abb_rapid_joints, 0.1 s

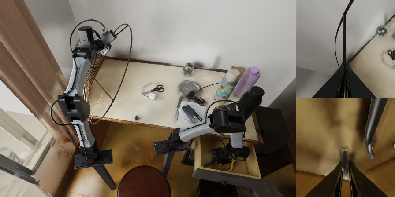R joints -108 128 60 -32 5 -28, -103 -499 -119, -3 19 -98, -98 -17 -1, 17. L joints -14 103 120 -34 22 45, 484 46 437, 77 -58 -26, -60 -52 -61, 6. Camera -388 -13 969, 62 -11 -78, -17 -98 0
T_ROB_R: MoveAbsJ [-108.3,127.7,60.1,-32.5,4.7,-27.9], vmax, fine, tool0;
T_ROB_R: g_MoveTo 17.2;
T_ROB_L: MoveAbsJ [-13.7,102.5,120.2,-34.0,22.0,45.4], vmax, fine, tool0;
T_ROB_L: g_MoveTo 5.7;

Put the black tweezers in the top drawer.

T_ROB_R: MoveAbsJ [-108.1,127.7,60.4,-32.8,4.5,-27.7], vmax, fine, tool0;
T_ROB_R: g_MoveTo 28.0;
T_ROB_L: MoveAbsJ [-13.4,102.5,119.6,-33.5,22.8,45.7], vmax, fine, tool0;
T_ROB_L: g_MoveTo 0.0;
